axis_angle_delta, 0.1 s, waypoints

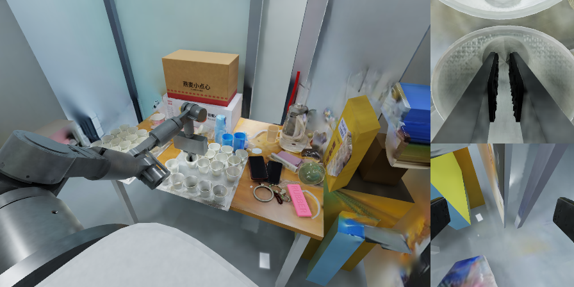R 617 -426 -32, 74 1 -68, 0 -100 -1, 94. L 573 636 28, -1 0 -100, 29 -96 0, 9. Base. Head 40 37. Camera 44 38 758, 61 51 -61, 63 -77 -1

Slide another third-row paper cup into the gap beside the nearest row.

right position: 0.0 0.1 -0.1; rotation: 0.90 0.39 -0.17 0.1
left position: -5.5 -1.9 0.5; rotation: -0.73 -0.64 0.23 0.4; gripper: 0.8
base: 0.0 0.0 0.0
head: -0.2 0.0
